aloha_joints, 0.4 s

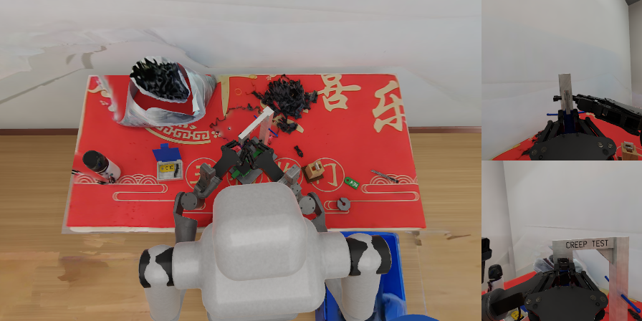R joints -30 10 -18 -121 6 -18 20, 345 -2 312, 71 62 34, 66 -75 0, 17. L joints 25 10 12 -118 -16 -15 -35, 364 15 291, 63 -69 35, -74 -67 1, 15. Camera 0 44 1200, 32 -1 -95, -5 -100 0
[0.431, 0.175, 0.211, -2.057, -0.275, -0.257, -0.614, 0.21, -0.518, 0.171, -0.317, -2.118, 0.108, -0.309, 0.347, 0.24]

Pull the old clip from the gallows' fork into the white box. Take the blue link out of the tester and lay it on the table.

[0.428, 0.190, 0.219, -2.060, -0.281, -0.258, -0.599, 0.00, -0.621, 0.230, -0.268, -2.174, 0.150, -0.366, 0.366, 0.00]
